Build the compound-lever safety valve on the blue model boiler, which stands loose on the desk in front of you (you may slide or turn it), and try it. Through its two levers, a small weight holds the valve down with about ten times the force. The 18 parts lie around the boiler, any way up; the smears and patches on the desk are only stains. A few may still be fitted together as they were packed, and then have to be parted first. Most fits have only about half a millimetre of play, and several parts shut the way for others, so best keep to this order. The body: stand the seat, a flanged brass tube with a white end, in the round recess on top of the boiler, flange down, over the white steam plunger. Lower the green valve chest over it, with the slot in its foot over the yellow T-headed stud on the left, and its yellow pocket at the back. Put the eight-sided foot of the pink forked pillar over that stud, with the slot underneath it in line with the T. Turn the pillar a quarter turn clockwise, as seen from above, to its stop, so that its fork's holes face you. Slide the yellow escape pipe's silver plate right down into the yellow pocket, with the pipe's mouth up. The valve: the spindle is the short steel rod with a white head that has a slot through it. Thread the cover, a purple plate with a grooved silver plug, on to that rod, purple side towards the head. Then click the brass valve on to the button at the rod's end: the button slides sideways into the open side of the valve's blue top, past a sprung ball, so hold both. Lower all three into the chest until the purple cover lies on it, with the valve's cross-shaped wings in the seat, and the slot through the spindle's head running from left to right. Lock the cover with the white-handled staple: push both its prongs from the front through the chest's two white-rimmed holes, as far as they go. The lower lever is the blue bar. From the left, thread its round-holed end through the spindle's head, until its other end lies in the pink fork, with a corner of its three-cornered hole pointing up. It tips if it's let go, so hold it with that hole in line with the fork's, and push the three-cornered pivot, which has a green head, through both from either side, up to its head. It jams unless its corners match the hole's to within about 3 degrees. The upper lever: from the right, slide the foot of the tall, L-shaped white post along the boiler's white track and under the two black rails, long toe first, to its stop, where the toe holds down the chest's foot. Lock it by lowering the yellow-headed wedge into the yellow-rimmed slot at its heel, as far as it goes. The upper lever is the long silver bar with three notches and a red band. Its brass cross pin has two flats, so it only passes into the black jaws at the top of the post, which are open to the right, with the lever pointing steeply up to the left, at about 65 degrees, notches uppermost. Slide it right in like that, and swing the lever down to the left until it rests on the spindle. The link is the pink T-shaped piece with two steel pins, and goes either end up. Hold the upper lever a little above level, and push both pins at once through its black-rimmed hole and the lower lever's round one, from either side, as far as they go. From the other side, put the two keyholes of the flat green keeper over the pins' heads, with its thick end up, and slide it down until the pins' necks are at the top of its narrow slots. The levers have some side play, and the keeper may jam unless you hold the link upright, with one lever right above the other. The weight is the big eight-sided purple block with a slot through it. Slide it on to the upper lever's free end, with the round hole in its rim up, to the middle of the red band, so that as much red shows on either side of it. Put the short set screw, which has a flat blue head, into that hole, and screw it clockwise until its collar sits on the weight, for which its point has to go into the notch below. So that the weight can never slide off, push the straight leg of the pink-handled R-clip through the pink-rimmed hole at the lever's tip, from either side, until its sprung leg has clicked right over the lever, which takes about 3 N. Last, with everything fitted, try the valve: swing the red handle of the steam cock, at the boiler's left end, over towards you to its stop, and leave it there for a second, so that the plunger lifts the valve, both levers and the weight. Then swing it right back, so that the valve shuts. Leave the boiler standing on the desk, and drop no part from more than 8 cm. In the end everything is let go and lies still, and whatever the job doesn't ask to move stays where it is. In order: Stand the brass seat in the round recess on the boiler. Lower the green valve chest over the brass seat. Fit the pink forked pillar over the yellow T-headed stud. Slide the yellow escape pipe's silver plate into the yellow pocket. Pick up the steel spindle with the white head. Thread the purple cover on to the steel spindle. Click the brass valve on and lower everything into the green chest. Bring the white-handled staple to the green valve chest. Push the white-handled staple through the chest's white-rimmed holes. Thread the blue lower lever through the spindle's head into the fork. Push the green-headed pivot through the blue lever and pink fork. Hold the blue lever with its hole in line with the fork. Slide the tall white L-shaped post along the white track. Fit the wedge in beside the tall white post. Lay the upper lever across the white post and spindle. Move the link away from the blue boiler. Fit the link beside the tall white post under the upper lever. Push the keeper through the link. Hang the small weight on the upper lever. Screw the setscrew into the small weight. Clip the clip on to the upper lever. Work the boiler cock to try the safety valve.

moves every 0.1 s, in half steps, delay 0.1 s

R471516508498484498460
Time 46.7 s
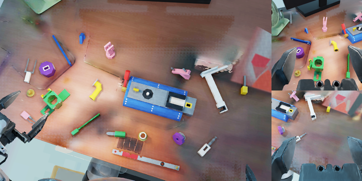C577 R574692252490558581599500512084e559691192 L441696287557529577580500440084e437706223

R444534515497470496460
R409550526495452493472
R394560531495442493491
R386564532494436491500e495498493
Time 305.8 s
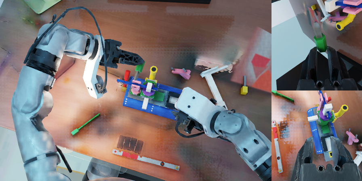C577 R523700287441573536546494589028e571653234 L505698313585552497451583527016e450666281

R469524563470474449500 L504590532488478488490
R485520560477482454500e400494591 L492592524498486498490
R500506541489492474500e440500546 L491552514502494500490
R505498526497498486500 L492524510
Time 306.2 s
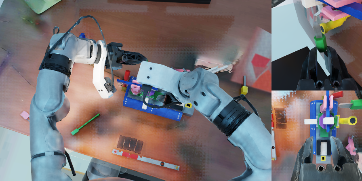C577 R515705296460591510526501596028e557652255 L507712318589545503455589513016e457673282

R513488516503504495500 L487504509
R502490510 L497498505
R497488507 L499496504
R498488509 L497496505
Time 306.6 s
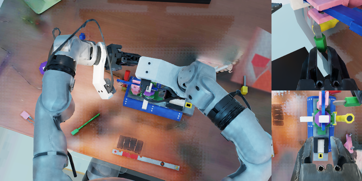C577 R516706297463593509527502596028e554652257 L507714318589545504455588512016e459674282

R497488507 L499496504
R498488509 L501496504
R498488509 L499496504
R498488509 L499496504
R498488509 L499496504
R498488509 L499496504
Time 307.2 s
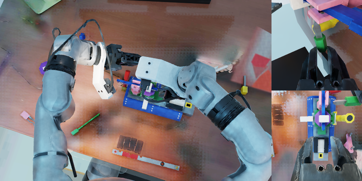C577 R517706297463593509527502596028e554652257 L506714318589545504455588512016e460674282

R497490507 L501496504
R496494503 L501496504
R496496503 L501496504
L499496504
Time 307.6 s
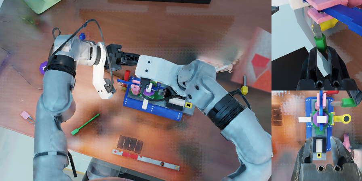C577 R516704298464593510527500596028e554652257 L506714318589545504455588512016e460674282

L498496502
L501496504
L501494504
L501494504
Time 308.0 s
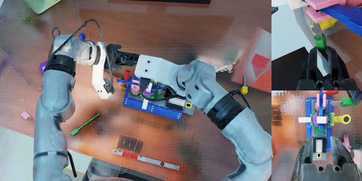C577 R516704298464593510527500596028e554652258 L506714318589546504454588513016e460674282

L501494504
L501494504
L501494504
L501494504
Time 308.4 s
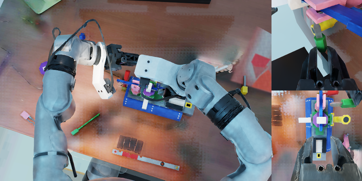C577 R516704298464593510527500596028e554652258 L506714318589546504454588513016e460674282

L499494504
L499496504
L498496502
L498498502
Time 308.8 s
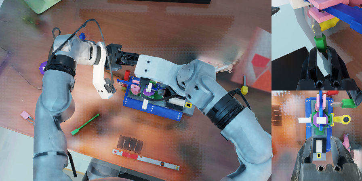C577 R516704298464593510527500596028e554652258 L507714318589545504455588513016e460674282

L499496504
L501496504
L499496504
L496498503
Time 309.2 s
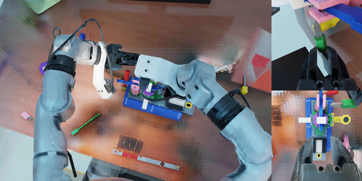C577 R516704298464593510527500596028e554652258 L507714318589545504455588513016e460674282

L498496502
L501496504
L503496504
L499496504
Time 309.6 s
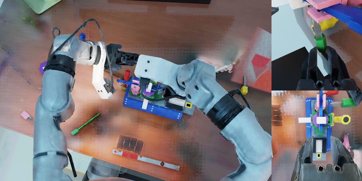C577 R516704298464593510527500596028e554652258 L506714318589546504454588513016e459674282

L499496504
L498498502
L497498505
L498496502
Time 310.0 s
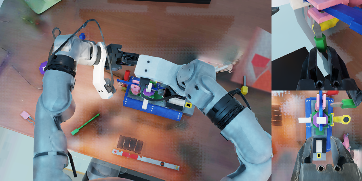C577 R516704298464593510527500596028e554652258 L506714318589545504455588513016e460674282

L499498504
L498496502
L501496504
L499496504
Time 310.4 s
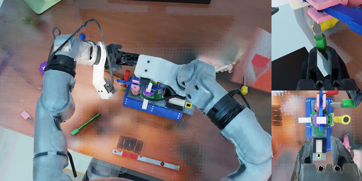C577 R516704298464593510527500596028e554652258 L506714318589546504454588513016e460674282

L501496504
L498496502
L498496502
L500494502
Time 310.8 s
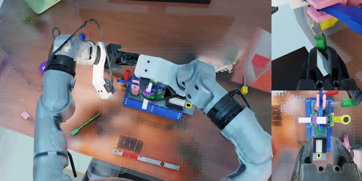C577 R516704298464593510527500596028e554652258 L506714318589546504454588513016e460674282

L503496504
R498508500 L501496504
R494514501 L499498504
R494520501 L496498503
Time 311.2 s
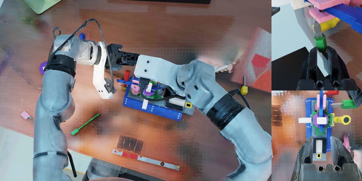C577 R516705298464593510527500596028e553652258 L507714318589545504455588513016e460674282

R494520503 L498498502
R496518503
R496518503 L499496504
R498516500500500502500 L499496504
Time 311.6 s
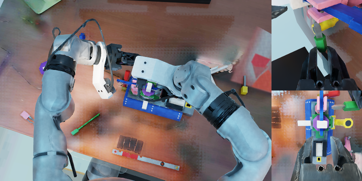C577 R514707298464593510527500596028e552653259 L506714318589546504454588513016e459674282

R498516500500500502495 L499498504
R498514500500500500495
R496512501500498500494 L498496502
R498512500500500500494 L498496502
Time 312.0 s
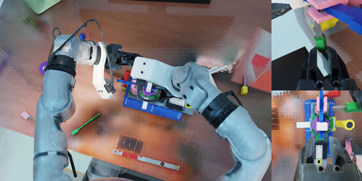C577 R514709299463592511527500596023e552655259 L506714318589545504455588513016e460674282

R500514500500500500494 L500496502
R500514500500500500494 L501494504
R498512498500500500495 L499496504
R500512498 L499496504
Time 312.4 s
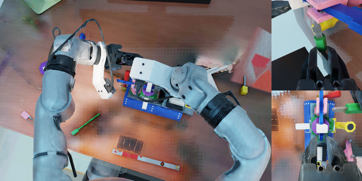C577 R513711299463592511527499596014e552656259 L506714318589546504454588513016e460674282

R498512498
R497512496
R498512498
R500514500
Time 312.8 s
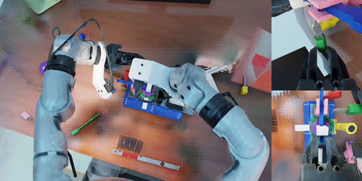C577 R513712299463592511527499596013e552657259 L506714318589545504455588513016e460674282

R498514500
R500510498
R502506498
R502504498
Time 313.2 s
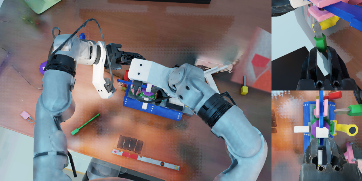C577 R512713300463592511527499596013e551658260 L506714319589546504454588513016e460674282

R502506498
R502504498
R502504498
R501506496
R501504496
R501504496
R502504498
R504504497
R504504497
R502504498
R502504498
R502504498
R502504498
R502504498
R502504498
R502504498
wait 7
R500500500500500500495
R500500500500500500495
R500500500500500500495
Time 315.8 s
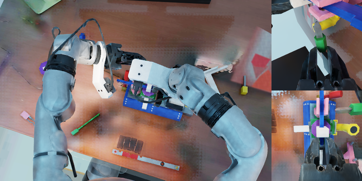C577 R512714299463592511527499596010e551658260 L506714319589546504454588513016e460674282

R500500500500500500495
R500500500500500500495
R500500500500500500495
R500500500500500500495
R500500500500500500507
hold
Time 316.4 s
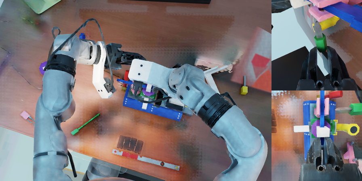C577 R512714299463592511527499596006e551658260 L506714319589546504454588513016e460674282

hold
hold
R502500500502500512500
R502502500505500526500
R502500498504500522500
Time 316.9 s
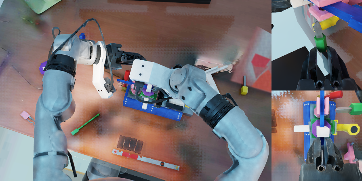C577 R513714299459591512527500596006e552658259 L506714319589546504454588513016e460674282

R502500498502500510500
R506500497
R506500497
R506500497
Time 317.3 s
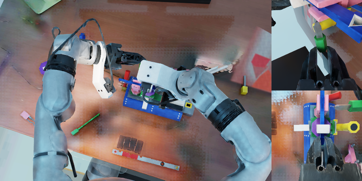C577 R514714299454588513527500596006e556660257 L506714319589546504454588513016e460674282

R506500497
R507500497
R509500496
R509500496
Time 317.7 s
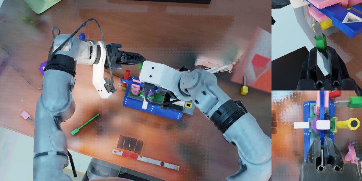C577 R515714299453587513527500596006e557660256 L506714319589546504454588513016e460674282

R507500497
R506500497
R507500497
R507500497
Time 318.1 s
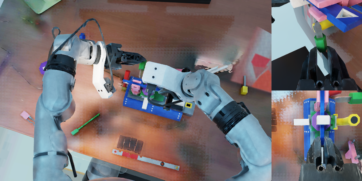C577 R516714298453587513527500596006e558660256 L506714319589546504454588513016e460674282

R510500498
R508500498
R508500498
R507500497
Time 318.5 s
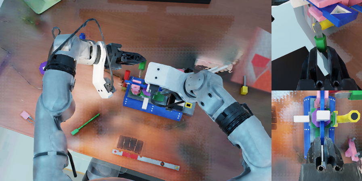C577 R518714298453587513527500596006e559660255 L506714319589546504454588513016e460674282

R509500496
R509500496
R506500497
R506500499
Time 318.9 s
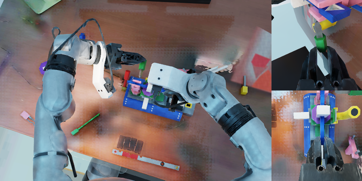C577 R519714297453587513527500596006e559660254 L506714319589546504454588513016e460674282

R508502498
R510502498
R509500496
R507500497
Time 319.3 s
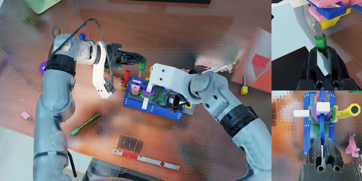C577 R520714297453587513527500596006e560660254 L506714319589546504454588513016e460674282

R507502497499502496500
R507502497
R511502496498500492500
R512504498498500492500
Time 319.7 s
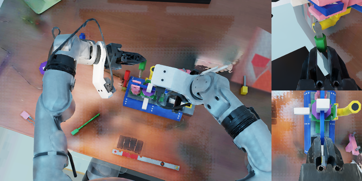C577 R521714297454588513527500596006e561659253 L506714319589545504454588513016e460674282

R510504498497502494500
R506504499
R506504497
R504504499
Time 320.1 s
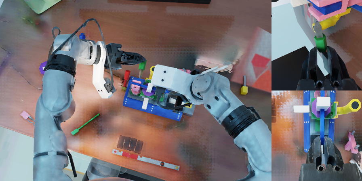C577 R522714297455588513526499596006e561659253 L506714319589545504454588513016e460674282

R504504497
R504504499
R504504497
R504504497
R504504497
R504504499
R504504499
R504504497
R504504497
R504504497
R504504499
R504504499
hold
R502502500500500500500
R502502500501502504500
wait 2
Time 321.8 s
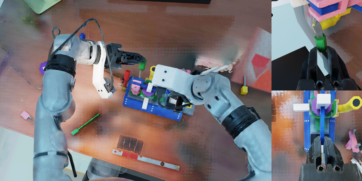C577 R523714296455589513528500596006e561659253 L506714319589545504454588513016e460674282

hold
hold
hold
hold
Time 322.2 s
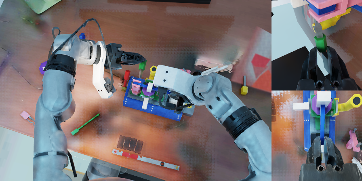C577 R523715296455588513528500596006e561659253 L506714319589545504454588513016e460674282

hold
R498496500499500496500
R496496501498500490500
R498498500498500490500
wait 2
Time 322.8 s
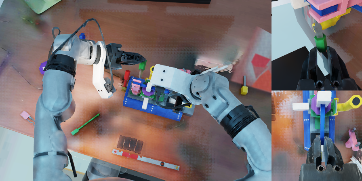C577 R523714296458590513528500596006e560658253 L506714319589545504454588513016e460674282

hold
R498502500500498500500
R498502500501498504500
hold
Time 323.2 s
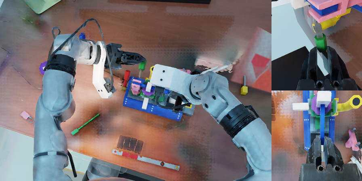C577 R523714296458590513528499596006e560658254 L506714319589545504454588513016e460674282

hold
hold
hold
L498500498509508502490
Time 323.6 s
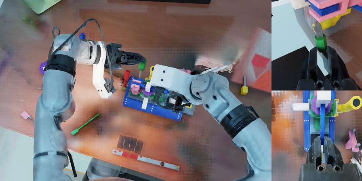C577 R522714296457589513527499596006e560659253 L506714319589545504454588513016e460674282

L495500497515516505490
L493504493516514507490
L490508492510510508490
L500502490504506501490
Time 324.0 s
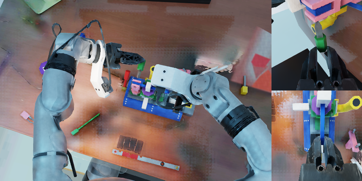C577 R522714296457589513528500596006e560659253 L506713318588547502453586522016e460673283

L505500493
hold
hold
hold
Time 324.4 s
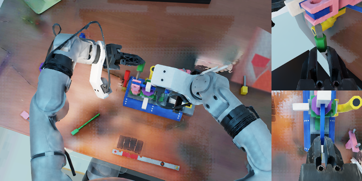C577 R522714296457589513528500596006e560659253 L506713317588548501453585525016e457673282

hold
hold
hold
hold
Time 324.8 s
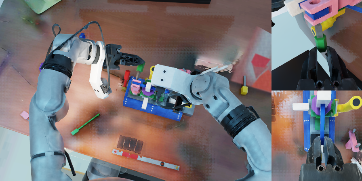C577 R522714296457589513528500596006e560659253 L505714317588548501453585524016e456673282

L499502496
L500502492
L503498493
L507494495
L504498499
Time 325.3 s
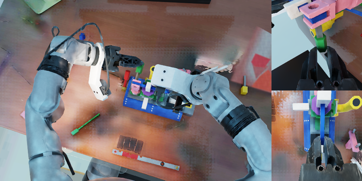C577 R522714296457589513528500596006e560659253 L505714317588548501453585524016e454673282

L504496499
hold
hold
L501500496
L501498494
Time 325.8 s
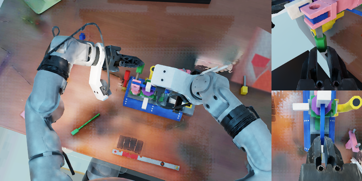C577 R522714296457589513528500596006e560659253 L505714316588548501453585524016e454674282

L502498491
L502498489
L502498489
L502496489
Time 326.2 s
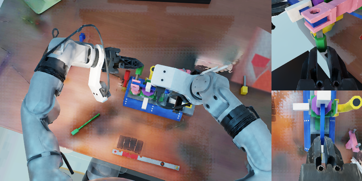C577 R522714296457589512527500596006e560659253 L505714315588548501453585524016e451674281

L502498489
L500498490
L500496488
L500498488
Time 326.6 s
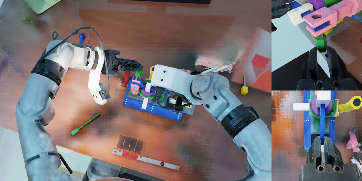C577 R522714296457589512527500596006e560659253 L504714314588548502453585524016e448674280

L499498486
L499498486
L500500500500500500490
L500500500
